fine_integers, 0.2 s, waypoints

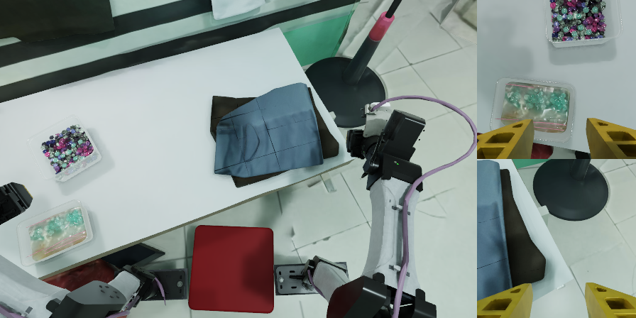R 350 -368 192, 67 -18 -72, -11 -98 14, 38. L 193 458 270, 43 24 -87, 50 -87 0, 38. Camera 55 -36 832, 36 0 -93, -4 -100 -1
34990,-36803,19172,27597,-805,10861,3801,19295,45767,26961,-28190,-7524,-7467,3827

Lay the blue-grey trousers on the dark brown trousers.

27940,-38086,21539,29286,-1005,9120,3808,19293,45743,26941,-28200,-7524,-7450,3924
